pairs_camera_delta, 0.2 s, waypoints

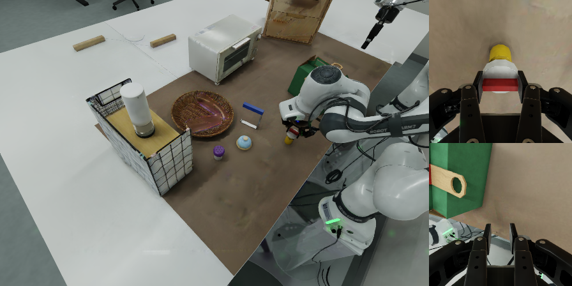R 727 -470 990, -38 80 47, 52 -23 82, 26. L 328 -44 849, 11 40 91, -76 -56 34, 44. Camera 716, 6 -57 -82

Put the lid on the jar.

R: position x=+0 y=+0 z=+0 grip=-1 | L: position x=+0 y=+3 z=+4 rotation rx=+0.0 ry=+0.0 rz=+0.1 grip=-40
